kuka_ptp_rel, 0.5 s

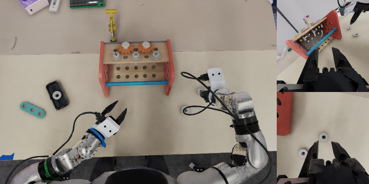R joints -45 -73 24 7 83 75 -10, 312 -266 57, 40 6 -91, 16 -99 0, 35. L joints -10 60 -33 -57 -34 33 22, 246 43 129, 78 -57 -25, -63 -70 -35, 35. Camera 103 -6 847, 26 -1 -97, -2 -100 1

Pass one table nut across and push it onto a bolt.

R: PTP_REL {A1 0.10, A2 0.94, A3 0.92, A4 0.73, A5 -1.51, A6 -1.07, A7 0.86}
R: GRIP(54.0)
L: PTP_REL {A1 0.07, A2 -0.15, A3 -0.05, A4 -0.03, A5 0.08, A6 0.07, A7 0.02}
L: GRIP(35.8)
